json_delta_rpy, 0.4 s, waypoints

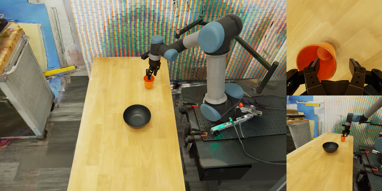R 429 -299 81, 8 9 -99, -67 -74 -12, 57. Camera 542 789 1140, -3 -65 -76, -100 4 0

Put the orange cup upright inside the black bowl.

{"arm": {"position": {"x": 0.6, "y": -1.0, "z": -6.3}, "rotation": {"roll": -0.1, "pitch": 0.0, "yaw": 0.0}, "grip": 0.51}}
